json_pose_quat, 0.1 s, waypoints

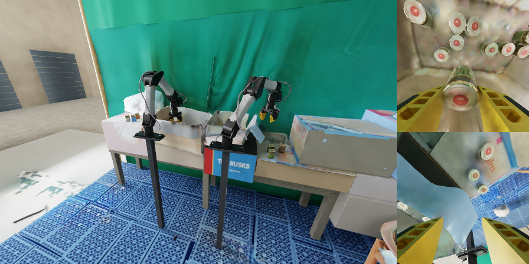R 361 -513 423, -6 4 -100, -65 -76 1, 64. L 311 218 339, 10 -2 -99, 8 -100 3, 49. Camera -818 -370 767, 88 30 -38, 32 -95 0
{"right": {"position": [0.361, -0.513, 0.423], "rotation": [0.010, -0.938, 0.346, 0.035], "gripper": 0.064}, "left": {"position": [0.311, 0.218, 0.339], "rotation": [0.011, 0.998, 0.039, 0.052], "gripper": 0.049}}

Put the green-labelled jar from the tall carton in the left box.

{"right": {"position": [0.369, -0.540, 0.389], "rotation": [0.024, -0.930, 0.366, 0.035]}, "left": {"position": [0.307, 0.203, 0.299], "rotation": [-0.003, 0.998, 0.054, 0.041], "gripper": 0.036}}
